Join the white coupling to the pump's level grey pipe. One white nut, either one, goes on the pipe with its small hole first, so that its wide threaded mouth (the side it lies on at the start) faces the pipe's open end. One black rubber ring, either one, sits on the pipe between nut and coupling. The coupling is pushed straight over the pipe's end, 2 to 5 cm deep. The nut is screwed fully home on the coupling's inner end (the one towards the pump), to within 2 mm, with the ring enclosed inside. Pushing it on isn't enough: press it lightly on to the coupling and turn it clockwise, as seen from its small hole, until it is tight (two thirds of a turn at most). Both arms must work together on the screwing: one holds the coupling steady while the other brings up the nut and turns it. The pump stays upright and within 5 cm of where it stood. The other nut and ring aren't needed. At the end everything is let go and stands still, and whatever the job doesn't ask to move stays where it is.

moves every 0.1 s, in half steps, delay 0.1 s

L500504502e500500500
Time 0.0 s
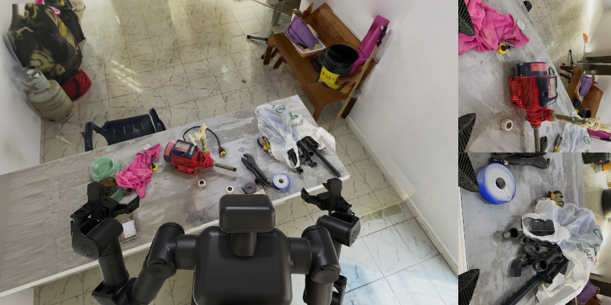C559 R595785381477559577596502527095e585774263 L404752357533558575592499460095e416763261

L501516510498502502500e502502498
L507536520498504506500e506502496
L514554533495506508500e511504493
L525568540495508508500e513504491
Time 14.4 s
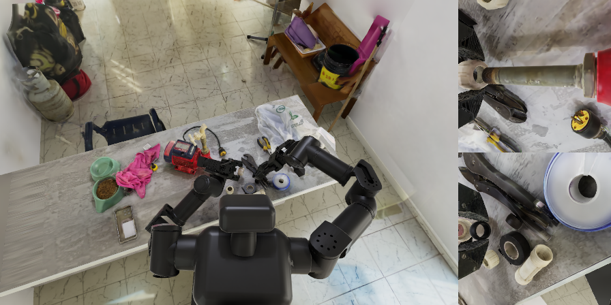C559 R531794394438578488474465410025e618719341 L516796401545583532525453585038e437771318

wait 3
L498498502
L496500502
Le477486513
L496500502e471482516
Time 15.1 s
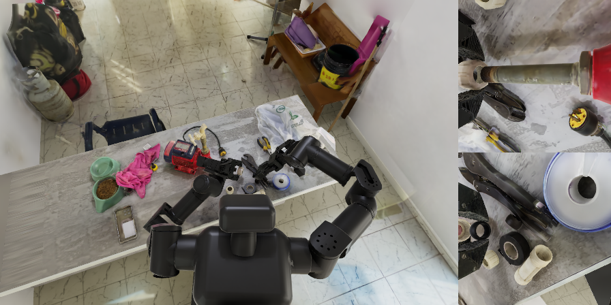C559 R531794394438578488474465410025e618719341 L516795401546583532524453585038e434769319

L494498502
L496498502
L496500502
L496500502e477482515
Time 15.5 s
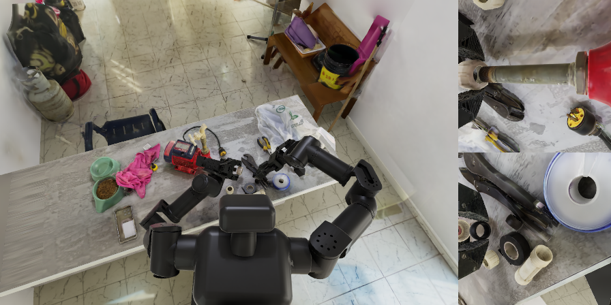C559 R531794394438578488474465410025e618719341 L515795401546583533525453585038e431767321

L494500502e473478516
L492498503
L496498502
L496500502
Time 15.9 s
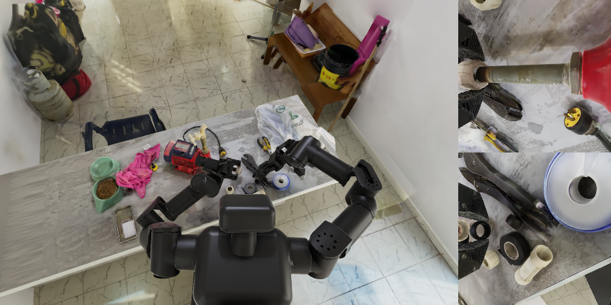C559 R531793394438578488474465410025e618719341 L514795402546583533525453585038e428765323

L496500502e481484511
L496498502e479480513
L494498504
L496500502
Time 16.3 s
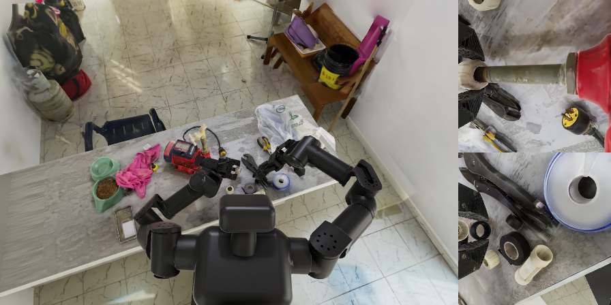C559 R531793394438578488474465410025e618719341 L513795402546583533525453585038e425762324

L494502502
L496500502
Le488488507
Le489488507
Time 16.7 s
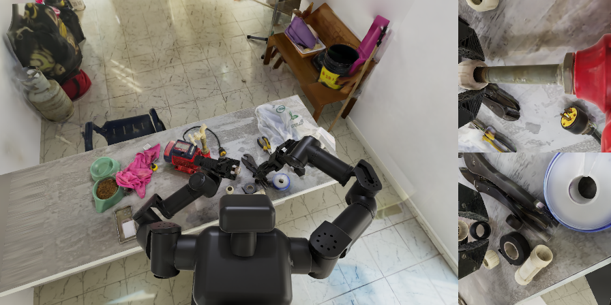C559 R531793394438578488474465410025e618719341 L513795402546583532525453585038e424762324

hold
hold
hold
R488500503 L490500503
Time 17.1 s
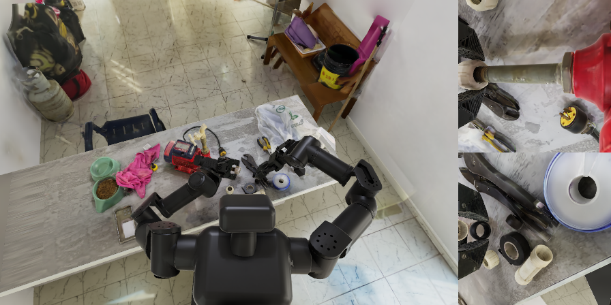C559 R531793394438578488474465410025e617719341 L513795402545583533525453585038e423761325

R476500506 L482500505
R474500506 L477498511
R473500508 L477498511
R473500510 L475498510
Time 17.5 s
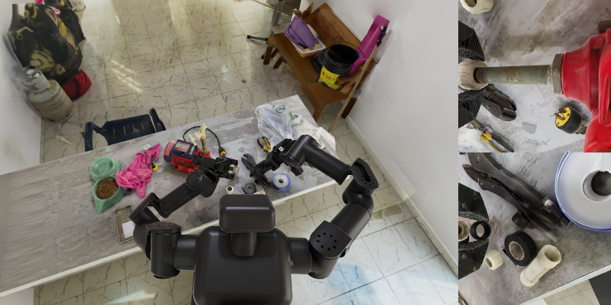C559 R527793395438578488474465410025e615720343 L510795403546583532525453585038e421760325

R473500508 L475500508e476482502
R476500506 L477500509e478482503
R478500507 L479498509
R478500507 L486498505
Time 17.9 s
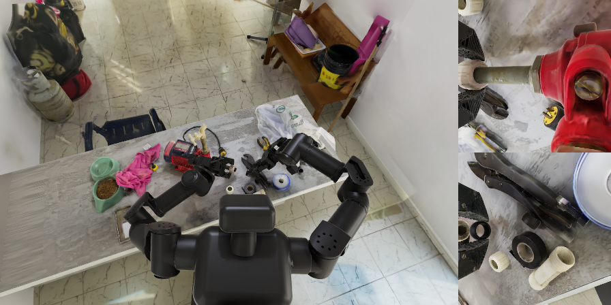C559 R522793397438578488474465410025e612721345 L506796404546583532525453585038e418758324

R482500507 L483498509
R484500505 L483498509
R484500505 L484500507
R486502505 L486500507
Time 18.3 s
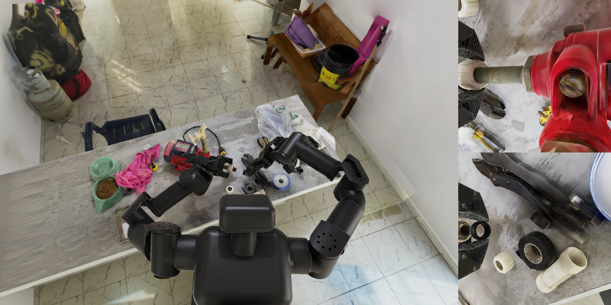C559 R518793398438578488474465410025e609721347 L503795405546583532525453585038e416757324

R486502505 L486500507
R488500505 L488498507
R490500503 L488498505
R492500503 L490498505e488488503
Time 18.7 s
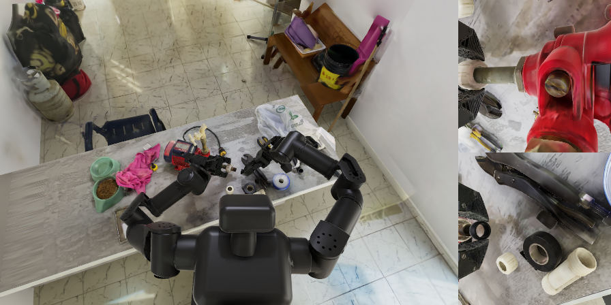C559 R516793399438578488474465410025e607721349 L501796405546583532525453585038e415756323

R494502504 L492498505e488488503
R492500503 L492498503
R492500503 L494502502
R492500501 L494502502
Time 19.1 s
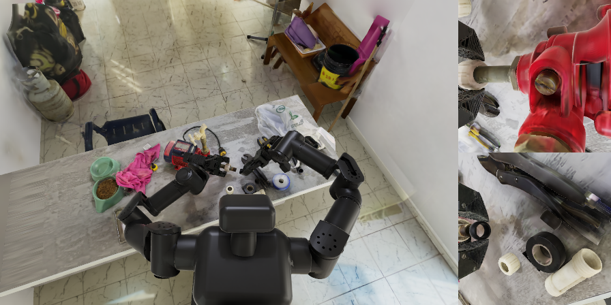C559 R514793399438578488474465410025e605721349 L500795406546583533525453585038e413755323

R494502502 L494500502
R496502502 L494500502
R496502502 L494500504
R494502504 L494498504
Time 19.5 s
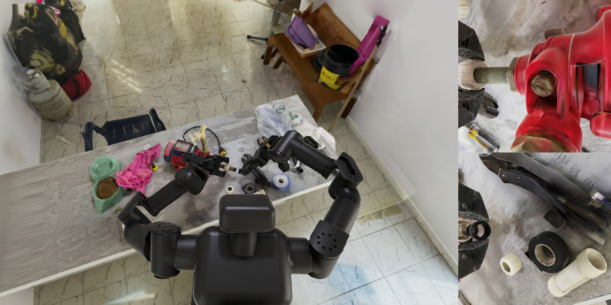C559 R513793399438578488474465410025e605721350 L500796406546583532525453585038e413755323

R494500504 L494498506
R496500502 L494498506
R496502502 L492498505
R494502502 L492498505
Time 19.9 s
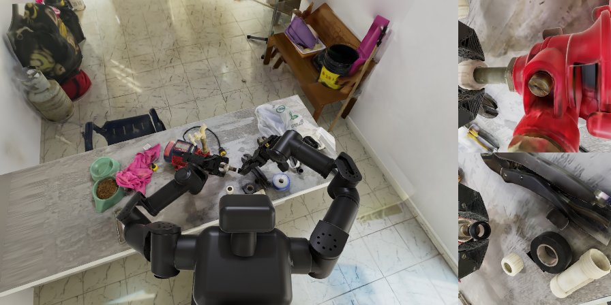C559 R512793400438578488474465410025e604721350 L499795406546583532525453585038e413754323

R494502502 L492498505
R494502502 L494498504
R496500502 L494498504
L494500504
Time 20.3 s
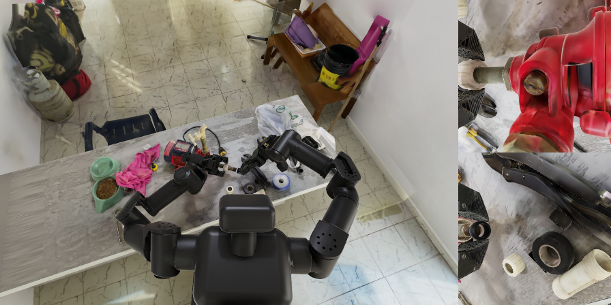C559 R512793400438578488474465410025e603722350 L498795406546583532525453585038e412754323

L496498504
L496500502
L498500502
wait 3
R498500502500502500490
hold
